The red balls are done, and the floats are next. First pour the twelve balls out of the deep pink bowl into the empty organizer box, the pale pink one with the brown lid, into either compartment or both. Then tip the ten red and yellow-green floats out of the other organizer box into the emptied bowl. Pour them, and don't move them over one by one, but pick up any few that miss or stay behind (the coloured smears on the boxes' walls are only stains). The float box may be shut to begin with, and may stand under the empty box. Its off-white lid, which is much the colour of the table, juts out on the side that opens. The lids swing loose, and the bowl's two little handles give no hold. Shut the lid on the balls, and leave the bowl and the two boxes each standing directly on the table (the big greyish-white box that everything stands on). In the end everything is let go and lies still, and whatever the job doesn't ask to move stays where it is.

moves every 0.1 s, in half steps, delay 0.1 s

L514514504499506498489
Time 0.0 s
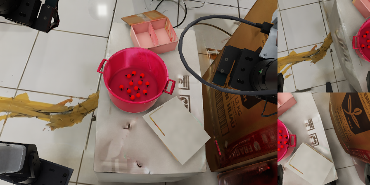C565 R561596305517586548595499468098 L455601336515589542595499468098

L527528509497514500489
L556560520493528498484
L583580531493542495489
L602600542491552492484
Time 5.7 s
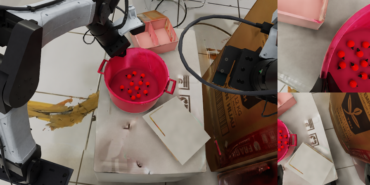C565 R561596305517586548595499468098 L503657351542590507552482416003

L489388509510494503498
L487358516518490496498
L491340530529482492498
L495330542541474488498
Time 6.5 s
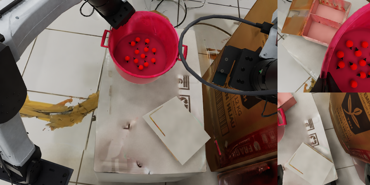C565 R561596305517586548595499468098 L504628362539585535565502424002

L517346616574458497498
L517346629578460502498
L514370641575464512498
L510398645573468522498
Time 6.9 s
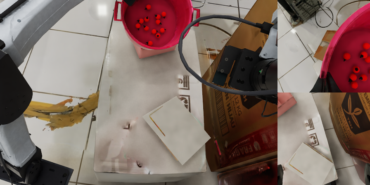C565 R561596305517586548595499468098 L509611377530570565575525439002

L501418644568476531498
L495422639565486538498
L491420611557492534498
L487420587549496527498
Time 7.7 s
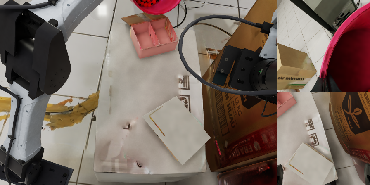C565 R561596305517586548595499468098 L512607404510548587565563457002

L485438520521494494498
L484440518518494494498
L486446514516494495498
L487458510512496496498
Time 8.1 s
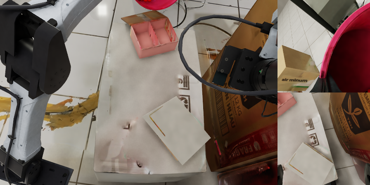C565 R561596305517586548595499468098 L511603406510543590565565461002

L494480505506498498498
L499492498
L500494497
L500494497
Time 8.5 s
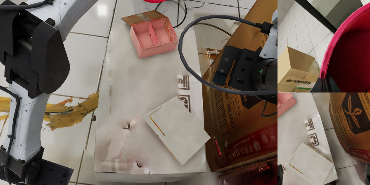C565 R561596305517586548595499468098 L510600408509540591567566465003

L500494497
L500496497
L500498497
hold
hold
hold
L500498497
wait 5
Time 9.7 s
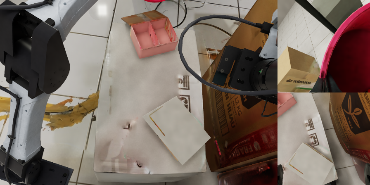C565 R561596305517586548595499468098 L510599408509540591567566465003

hold
L500496497
L500496497
L503494495505502503498
L505490491509504508498
L518498478520508520498
L528508468531512529498
L541526455538514536498
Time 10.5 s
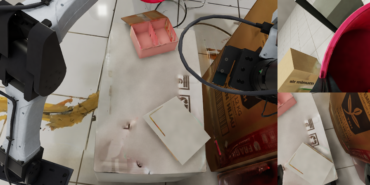C565 R561596305517586548595499468098 L510600406509537592562570466003

L554530452545516538498
L549524456547512534498
L540514461549508530498
L530498467547504524498
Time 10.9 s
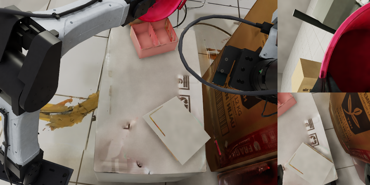C565 R561596305517586548595499468098 L517611397513527596543586471003

L523488464544502521498
L522478463543502519498
L522480460539500520498
L522482457536500520498
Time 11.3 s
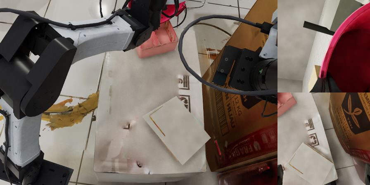C565 R561596305517586548595499468098 L521613392514511598530594485003

L521486456535500521498
L520494454533498522498
L520502454531496524498
L523508454530496525498
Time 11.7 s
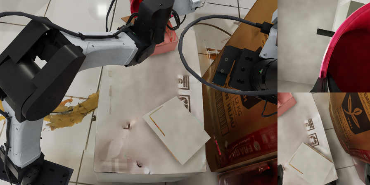C565 R561596305517586548595499468098 L525610386516497599520598500003

L524520456528496526498
L523536459525494529498
L523548459523494530498
L520548467518494526498
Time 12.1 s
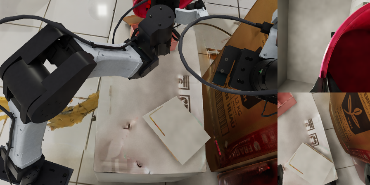C565 R561596305517586548595499468098 L529606380516483597511598516002

L515542473515494522498
L508536484510496515498
L504538489504496512498
L505544493499498511498
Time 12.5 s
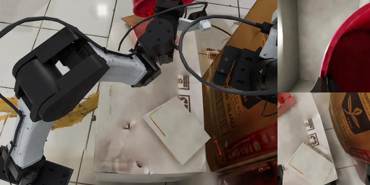C565 R561596305517586548595499468098 L530606376515475596504597525002

L508552494496500511498
L509556495493500511498
L510558497493500511498
L510552497493500511498
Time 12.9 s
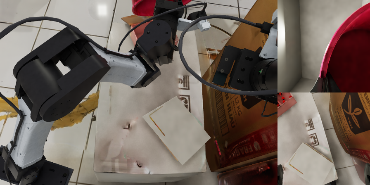C565 R561596305517586548595499468098 L530606376514474595503597526002

L506532498495500507498
L502508499
L500496500
L500494500
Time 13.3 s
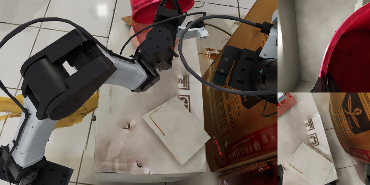C565 R561596305517586548595499468098 L531612376516478596499597523002

L500494500
L500494500
L500494500
L500494500
L500494500
L500496500
L500496500
L500494500
L500496500
L500496500
L500496500
L500496500
L500496500
L500496500
L488488497497502490498
L475482491492504481498
L447460481480508462498
L419442472471510447498
L404434466461512434498
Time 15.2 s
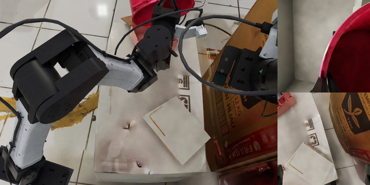C565 R561596305517586548595499468098 L529611374516480597506598519002

L398444471453514430498
L404482479441516437498
L414518481431522445498
L427554481422526452498
